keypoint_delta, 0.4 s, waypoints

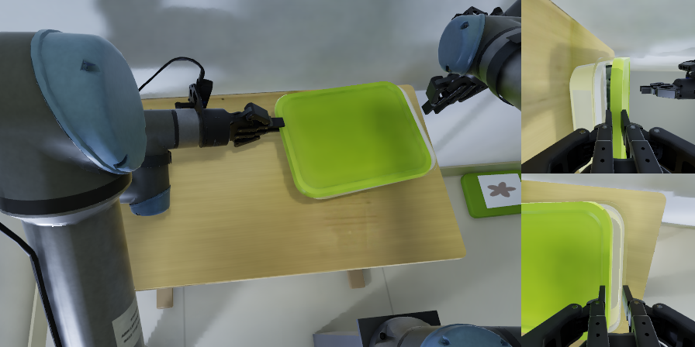R 398 632 433, -21 98 -6, 95 22 24, 22. L 71 665 400, 93 27 24, 26 -96 5, 12. Camera 753, 5 92 40, 100 -5 0

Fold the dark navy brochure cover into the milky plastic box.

R496484498555515515548496514 L512500504496511500502489501
